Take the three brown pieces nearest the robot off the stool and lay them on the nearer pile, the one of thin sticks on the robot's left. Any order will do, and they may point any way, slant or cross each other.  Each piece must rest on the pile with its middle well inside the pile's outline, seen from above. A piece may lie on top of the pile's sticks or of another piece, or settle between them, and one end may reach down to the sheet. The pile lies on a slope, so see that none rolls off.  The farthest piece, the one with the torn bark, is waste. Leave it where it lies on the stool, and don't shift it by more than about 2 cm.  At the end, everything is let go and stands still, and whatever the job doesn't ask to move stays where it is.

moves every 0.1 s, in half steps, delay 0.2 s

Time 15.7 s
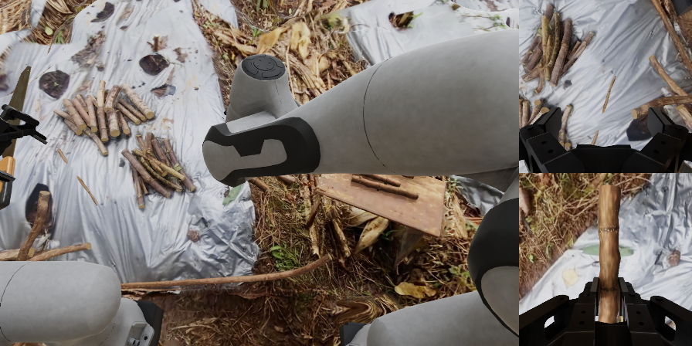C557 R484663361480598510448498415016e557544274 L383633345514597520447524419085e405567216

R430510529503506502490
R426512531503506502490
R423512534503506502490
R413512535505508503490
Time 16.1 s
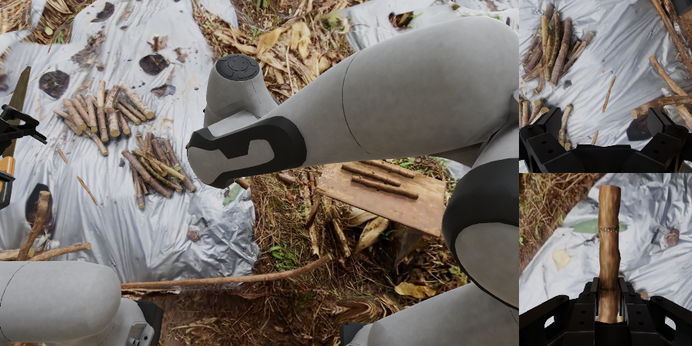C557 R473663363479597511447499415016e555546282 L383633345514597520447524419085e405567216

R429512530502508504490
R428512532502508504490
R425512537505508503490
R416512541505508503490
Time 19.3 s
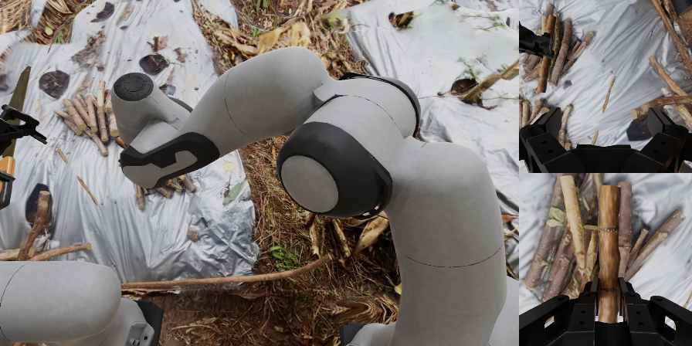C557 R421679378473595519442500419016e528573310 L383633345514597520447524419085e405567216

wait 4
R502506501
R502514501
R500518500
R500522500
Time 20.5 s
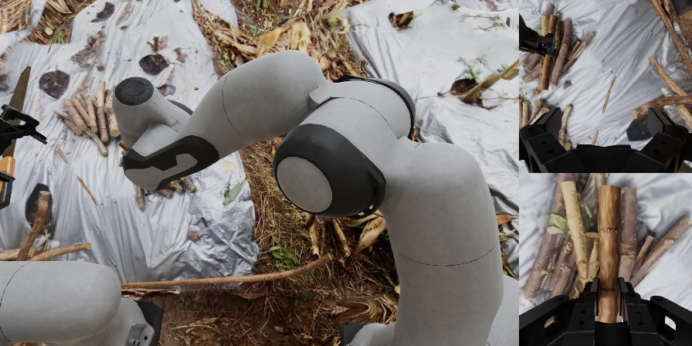C557 R422683377475595518441500419016e528575311 L383633345514597520447524419085e405567216

R492504502
R492502502
R492502502
R492502502
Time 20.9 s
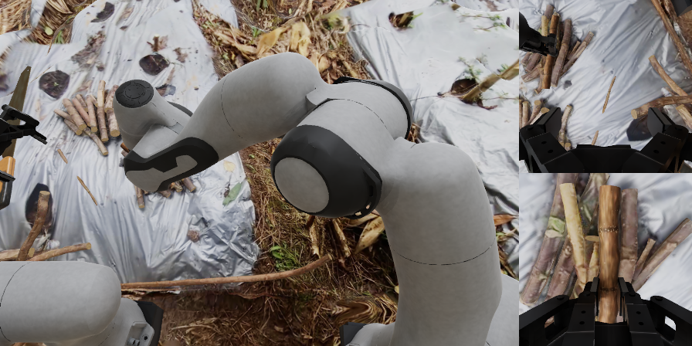C557 R422684377476595518441500419016e527575311 L383633345514597520447524419085e405567216

R494502503
R495500501501500503516
R497500501501500503516
R498500499502500501516
R500500500500500500508
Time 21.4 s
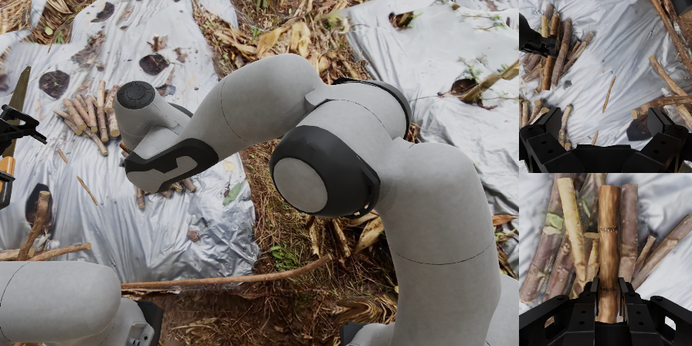C557 R421684378474595519441500419021e527576311 L383633345514597520447524419085e405567216

hold
hold
hold
hold
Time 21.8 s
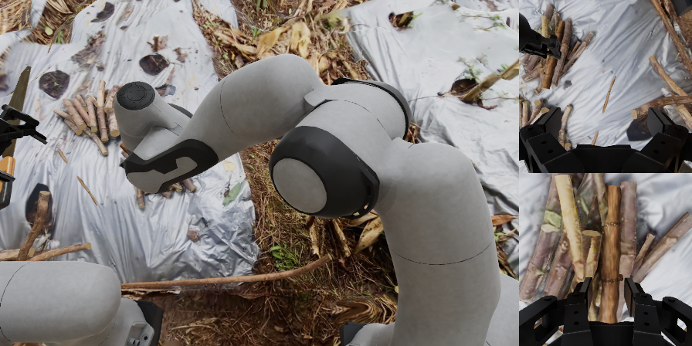C557 R421684378474595519442500419032e527576311 L383633345514597520447524419085e405567216

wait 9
R525458489497498498500
R546418481496496495500
R584396470495494493500
R618386460493490492500
R635414456493490492526
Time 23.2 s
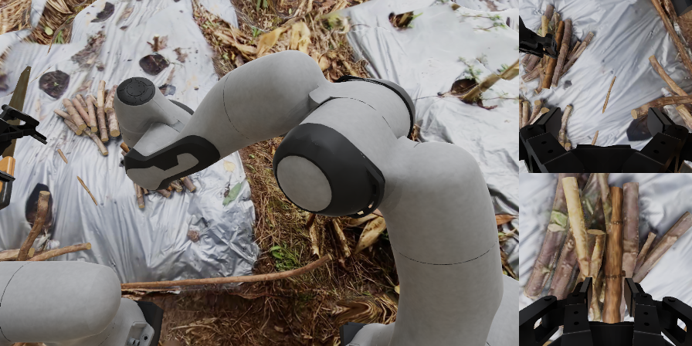C557 R423678379474595518441500419032e530572310 L383633345514597520447524419085e406567216

R638444453493490492526
R634472453493490492523
R601488457495490493513
R598492460497490494500
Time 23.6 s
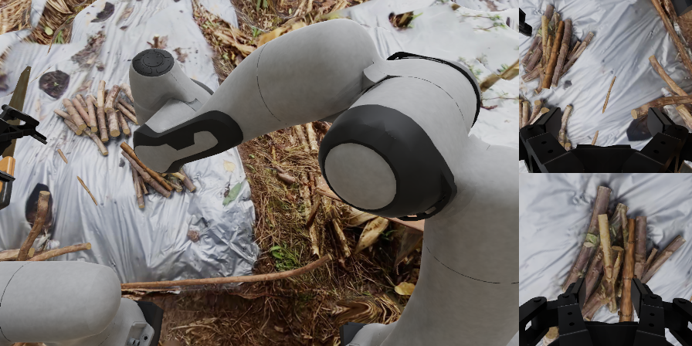C557 R440667377477596516443500418055e540561304 L383633345514597520447524419085e406567216

R596492463496490495500
R605492464496490495500
R587490470497492498500
R591488472499492497500
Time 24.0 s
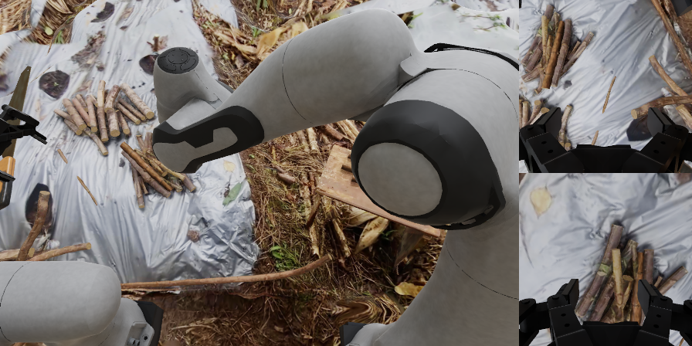C557 R452668374480597512445499416058e546556300 L383633345514597520447524419085e406567216

R593488471499492497500
R601490469499490497500
R583490472498492499500
R588490472500492500500
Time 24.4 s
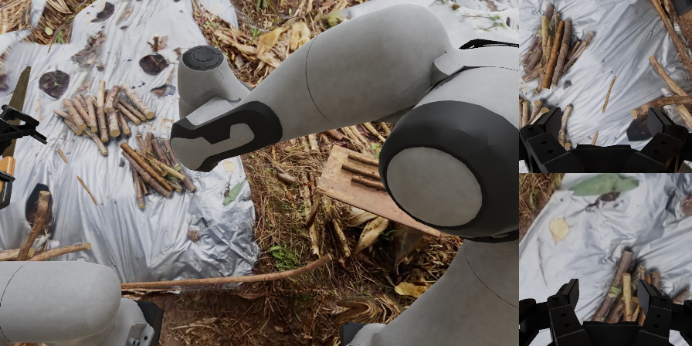C557 R463667373482598511447499415058e550552296 L383633345514597520447524419085e406567216

R591490472501492498500
R599490472499492497500
R582490474501492498500
R587488474501492498500
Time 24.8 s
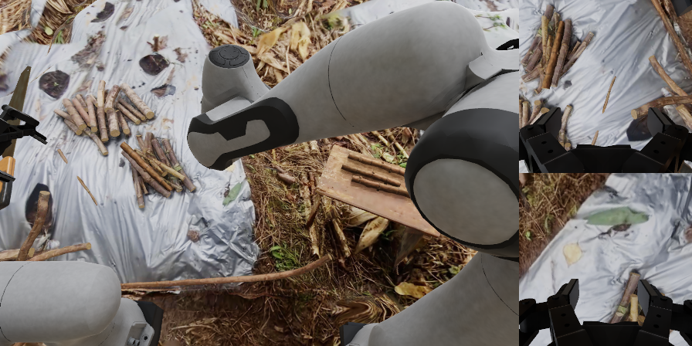C557 R475667371483598509448498414058e554549290 L383633345514597520447524419085e406567216

R590490473499492497500
R601490473499492497500
R586490476499492497500
R590490473499492495500
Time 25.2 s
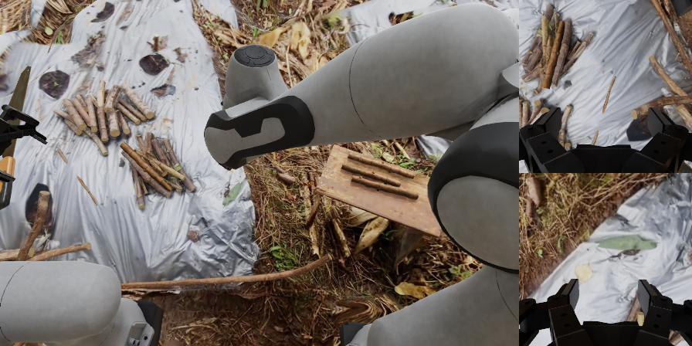C557 R488667370484598507450498413058e557546284 L383633345514597520447524419085e406567216

R594490474499492495500
R602490472498492496500
R584490475499494497500
R589490475499492497500
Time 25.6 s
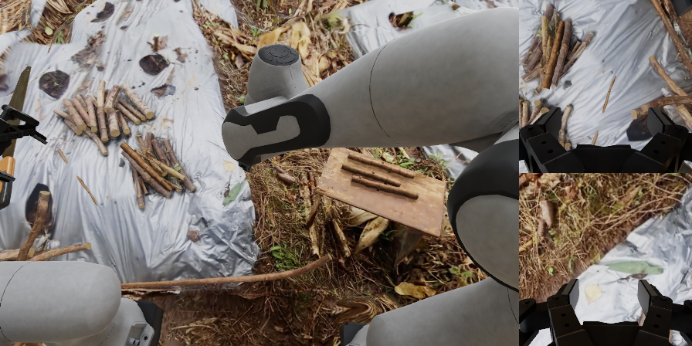C557 R500667369486599506452498412058e559544279 L383633345514597520447524419085e406567216

R591490472499492497500
R600490471498492496500
R584490475499494497500
R584490475498494499500
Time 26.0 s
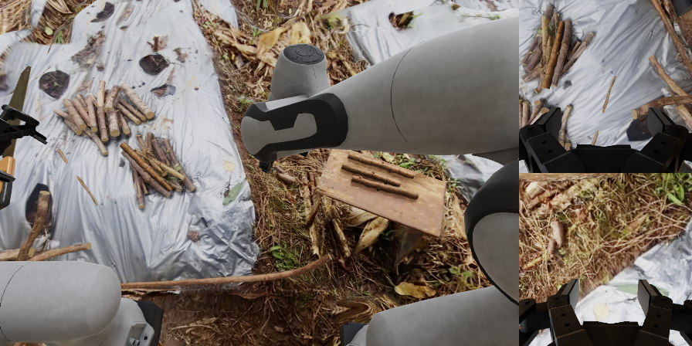C557 R513667368488599504454498411058e561543274 L383633345514597520447524419085e406567216

R587490474498492499500
R597490473497492498500
R580492475498492499500
R581490476498492499500
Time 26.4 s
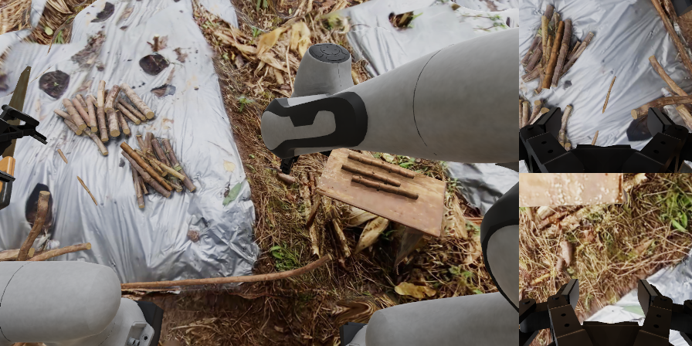C557 R523667367490599503455498411058e562542271 L383633345514597520447524419085e406567216

R583492472498492499500
R593492471498492496500
R578492474499492497500
R581492476499492497500
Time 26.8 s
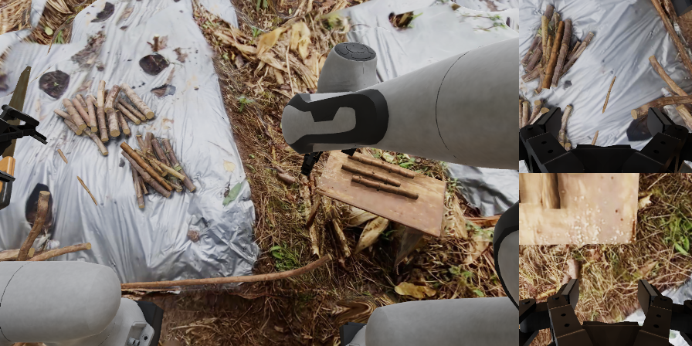C557 R537667365492600501457497410058e564542267 L383633345514597520447524419085e406567216

R587492474498490496500
R598494474499490495500
R583494477499490495500
R586496476499490495500
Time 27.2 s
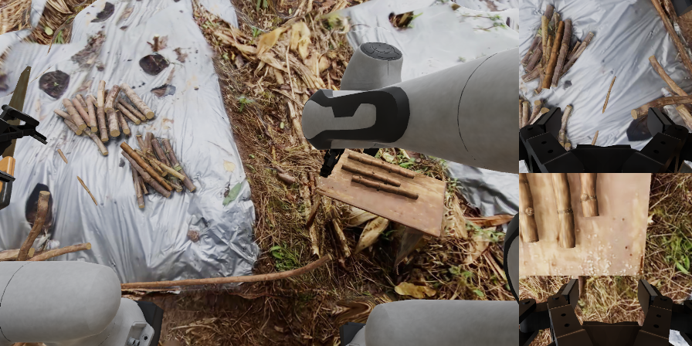C557 R548666364493600499458496409058e565541265 L383633345514597520447524419085e406567216

R587500474499490495500
R593502476499490495500
R579502476499490495500
R571504477499490495500
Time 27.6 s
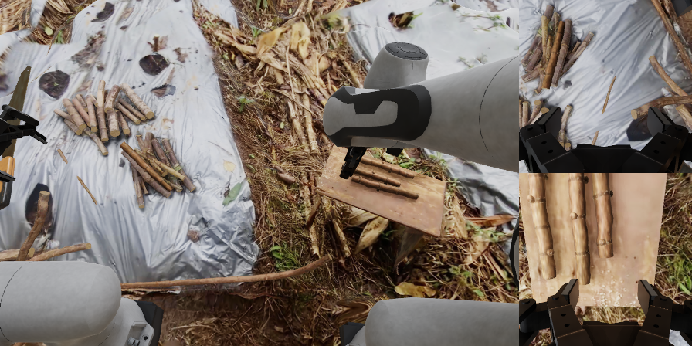C557 R559667363494600498459496409058e566541264 L383633345514597520447524419085e406567216

R559506479498490496500
R552508479499492497500
R546508481499492497500
R541510482499492497500
